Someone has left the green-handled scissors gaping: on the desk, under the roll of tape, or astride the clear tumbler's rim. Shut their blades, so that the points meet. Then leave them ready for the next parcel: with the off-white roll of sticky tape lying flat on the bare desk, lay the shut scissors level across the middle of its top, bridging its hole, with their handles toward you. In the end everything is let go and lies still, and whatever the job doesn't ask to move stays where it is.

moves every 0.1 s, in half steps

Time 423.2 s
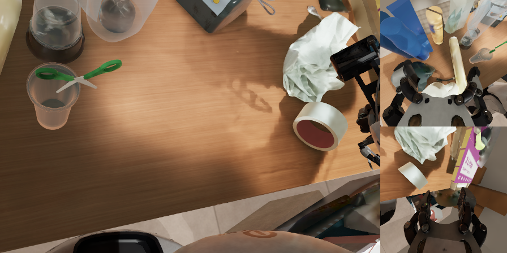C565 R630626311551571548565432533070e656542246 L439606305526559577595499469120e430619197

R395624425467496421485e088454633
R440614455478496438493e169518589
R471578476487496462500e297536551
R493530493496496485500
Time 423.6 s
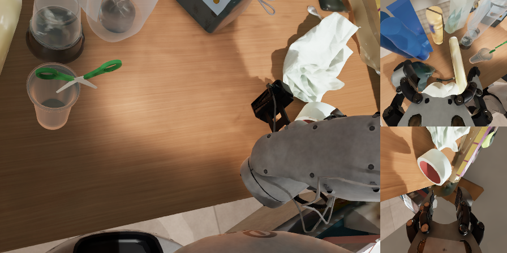C565 R618644302574555539537419545055e601538264 L439606305526559577595499469120e430619197

hold
hold
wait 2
R509508511
R517518521
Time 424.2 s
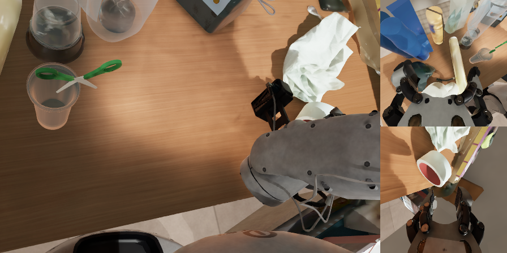C565 R619645303574555540536418545054e600539265 L439606305526559577595499469120e430619197

R521524525
R521524525e478514511
R521524525e473512506
R522520527
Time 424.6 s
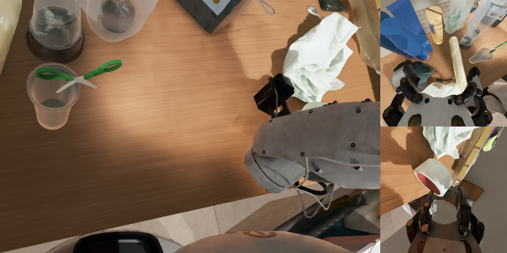C565 R623650309574555540537418545054e598542268 L439606305526559577595499469120e430619197

R519512521500502498475
R514502518500502500475
R513496520500500500467
R515496522500500500480e489496490
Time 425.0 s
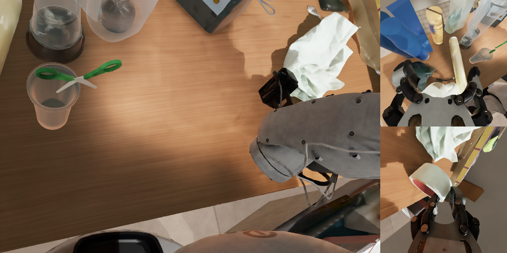C565 R626651312574555539536418545024e598543270 L439606305526559577595499469120e430619197

R513494520500500500476e487496490
R508496513500500500483
R505496509502500500491
R499498506500500500491
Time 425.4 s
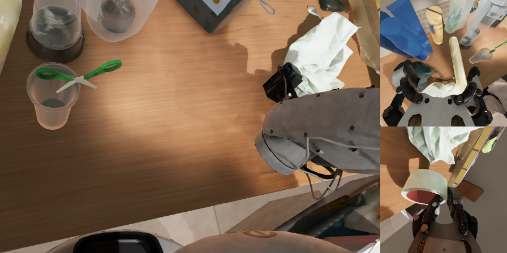C565 R628650314574555539536418545011e596542269 L439606305526559577595499469120e430619197

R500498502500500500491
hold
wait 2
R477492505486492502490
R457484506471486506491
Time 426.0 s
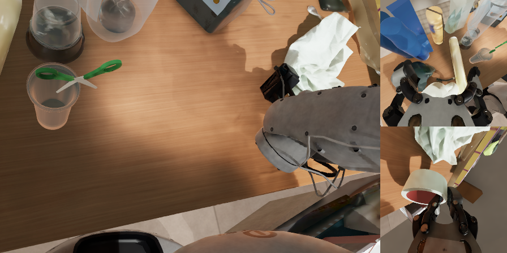C565 R625650314572559536536423553011e597541267 L439606305526559577595499469120e430619197

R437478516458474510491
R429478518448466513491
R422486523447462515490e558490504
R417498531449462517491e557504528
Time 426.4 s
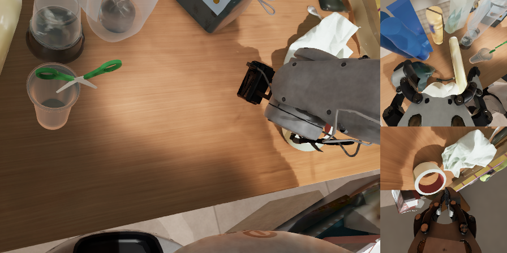C565 R611647318559576527523452585000e604537264 L439606305526559577595499469120e430619197

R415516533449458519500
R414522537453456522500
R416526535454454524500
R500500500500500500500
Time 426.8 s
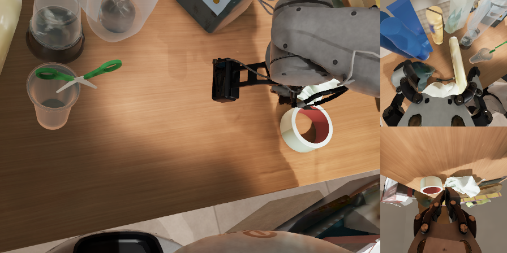C565 R597650324543589517503480598000e610542272 L439606305526559577595499469120e430619197

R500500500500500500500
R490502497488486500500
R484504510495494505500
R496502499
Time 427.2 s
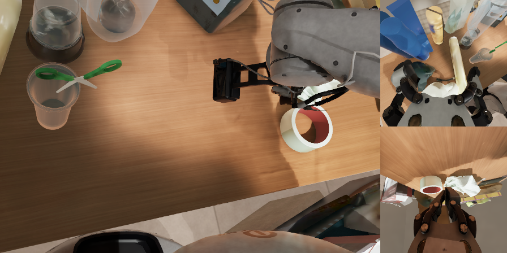C565 R597650324543589516500483598000e610542272 L439606305526559577595499469120e430619197

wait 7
R509502495485476506514
R518504488472452512512
R537506479465434519523
R548506472462422525514
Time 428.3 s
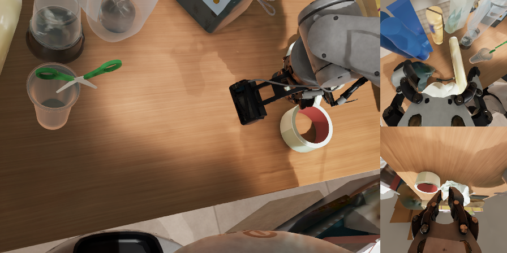C565 R602651322528595511461501592020e627543271 L439606305526559577595499469120e430619197

R551510469466418528521
R547518468470418530514
R536526471474422529511e570514463
R540528471476414527500e567524471
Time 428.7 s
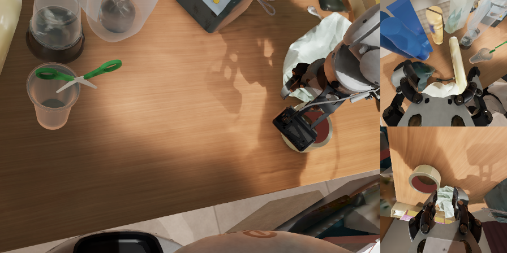C565 R606654320507600506425502566039e648548268 L439606305526559577595499469120e430619197

R538524471479436517500e557524480
R532518470483456510500e540518487
R523510477490478503500e521510491
R509502493
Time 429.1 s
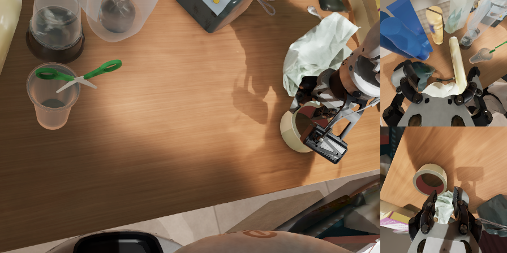C565 R610657316501600499412502547040e654551266 L439606305526559577595499469120e430619197

hold
hold
hold
R500522500
R498544502
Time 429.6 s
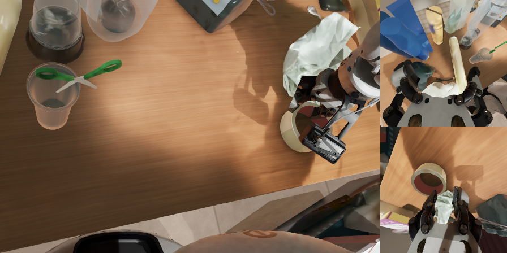C565 R610659317501600500412501547040e653551267 L439606305526559577595499469120e430619197

R499560496498500500489e461496531
R501562494498500500489e449490531
R508538497499500496464
R505516495496500497470
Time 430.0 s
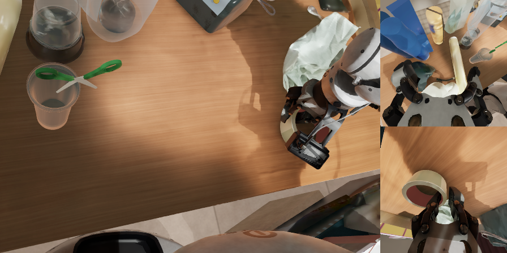C565 R610668317501600499412501547015e647551271 L439606305526559577595499469120e430619197

R500504500498500500483e479488503
R500502500500500500490e482488501
R504502501500500500490
R504502499500500500490
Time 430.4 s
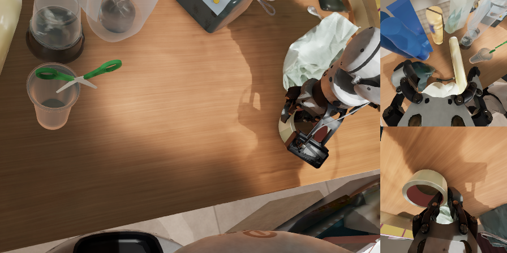C565 R610668317500600499411501546011e645550272 L439606305526559577595499469120e430619197

hold
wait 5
R494484499
R488468500
R456470512e443472500
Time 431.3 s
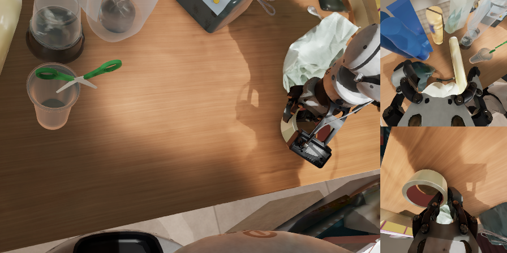C565 R608665316501600498412502547011e643548271 L439606305526559577595499469120e430619197

R429484520e417476517
R420494523
R420498521
R418498521
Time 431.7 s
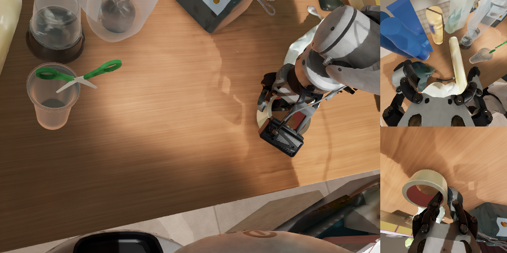C565 R593664320501600499412501547011e629546275 L439606305526559577595499469120e430619197

R416498521e411498516
R414500520e404498511
R420498521
R435508517
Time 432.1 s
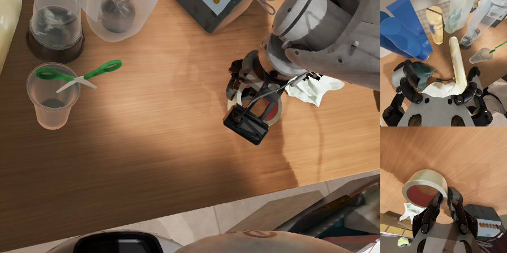C565 R579664323501600499412502547011e615546278 L439606305526559577595499469120e430619197

R446520513
R471524506e451510505
R488520502e458504498
R502508502
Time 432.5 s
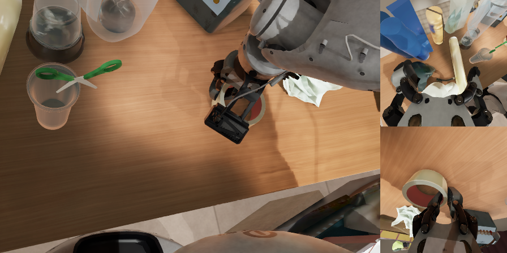C565 R573668324501600498411501547011e607549279 L439606305526559577595499469120e430619197

R499500504
hold
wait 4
R498498502500500500518
R498498502500500500518
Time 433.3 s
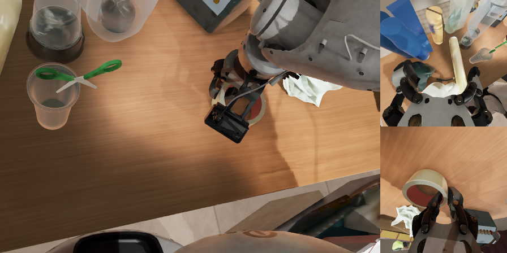C565 R573668325501600499412501547019e606548279 L439606305526559577595499469120e430619197

R498470502500500500515
R498444500
R480414501511494510500e504448442
R464398497519490521500e515436423
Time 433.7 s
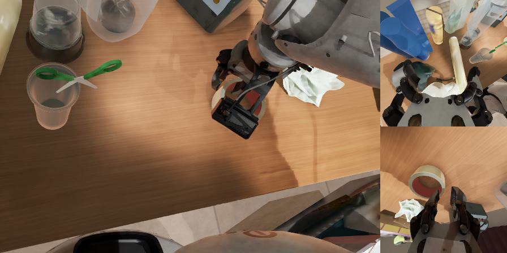C565 R570656325496600503410496544028e608543272 L439606305526559577595499469120e430619197

R439402491532486531506
R417416486541484538506
R408426477545482539510
R408428477545480539507
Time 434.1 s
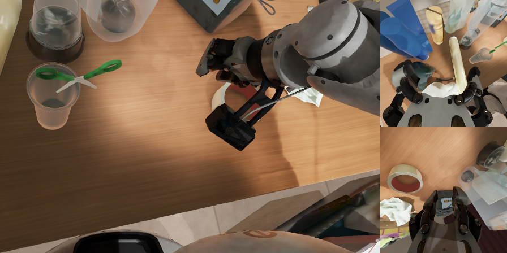C565 R554640323469590530412461527037e614533258 L439606305526559577595499469120e430619197

R407428475545482537511
R409430475547484537507
R407434473550484535508
R407438473550486531505
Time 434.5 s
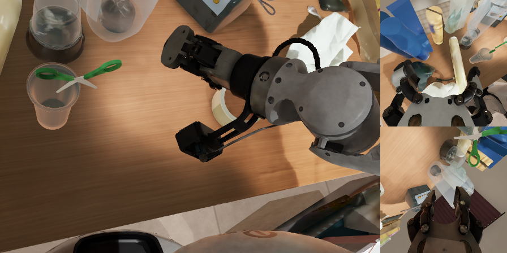C565 R534624321443562554426433499048e615530252 L439606305526559577595499469120e430619197

R413458470541488524500
R423476471532490519500
R456494480515494508500
R486504488
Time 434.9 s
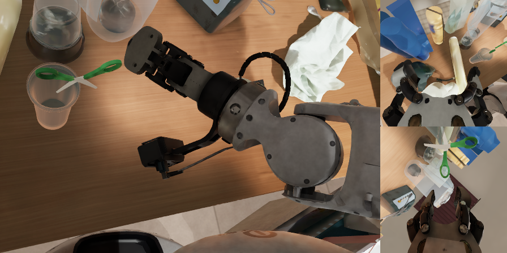C565 R522619317434545561434427482050e607531251 L439606305526559577595499469120e430619197

hold
hold
R483516494498500498500
R467532489497500495500
R457540488495498493496
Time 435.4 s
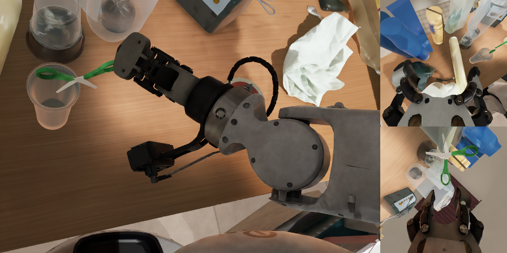C565 R519624315436547560432429483050e603532253 L439606305526559577595499469120e430619197

R459538490495498493500
R467530491496500497491
R473524492500500500493e487518535
R484512496500500500483e500514528
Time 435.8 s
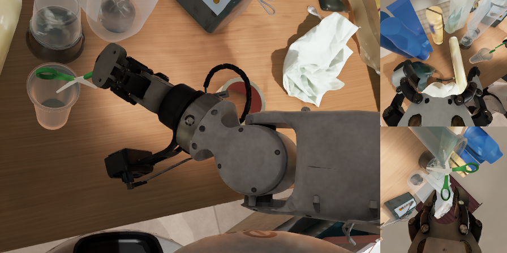C565 R513629314437550559430430484039e598535258 L439606305526559577595499469120e430619197

R492504497498500502486
R498496502500500502491
hold
hold
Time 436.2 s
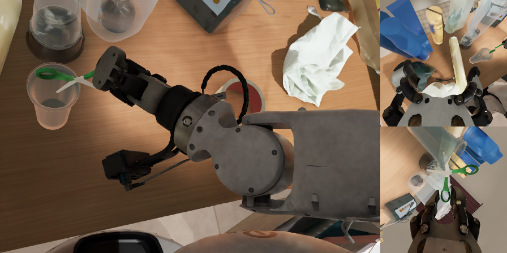C565 R513630314436550559430430485028e598536259 L439606305526559577595499469120e430619197

hold
hold
R498498500500500500480
R500500500500500500480
R500500500500500500485
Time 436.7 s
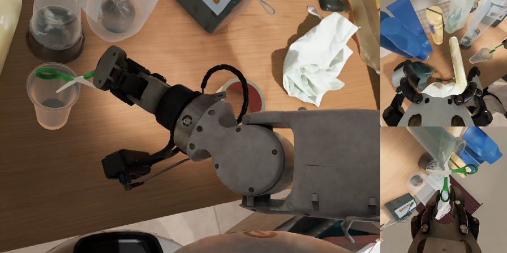C565 R512629314436550559431430484024e598536259 L439606305526559577595499469120e430619197

R500500500500500500485
R500500500500500500485
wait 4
R500490500
R500478500
R502462500
R504452503
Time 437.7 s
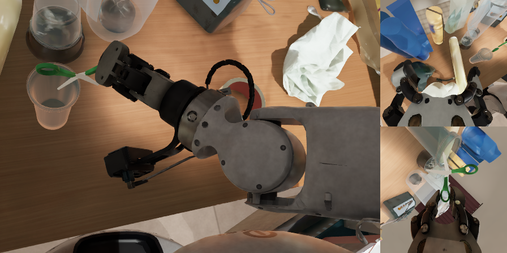C565 R513625314436550559430430485023e602534257 L439606305526559577595499469120e430619197

R506446503e542486486
R506446503e543486484
R502466502
R500486502
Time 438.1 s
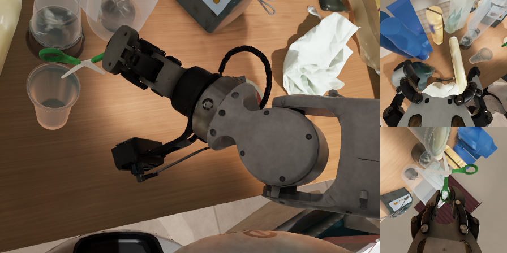C565 R514617315436550559431429485023e608532255 L439606305526559577595499469120e430619197

hold
hold
R522498501494502501490
R542498504489506505490
R563500509474520515490
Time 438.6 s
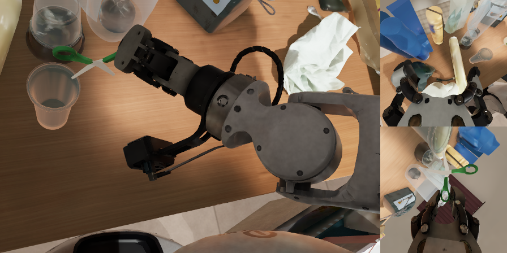C565 R519616315437551558433426492023e614532255 L439606305526559577595499469120e430619197

R572504508458530524490
R574514506446540529490
R572526502441546530490
R561538496441548532490
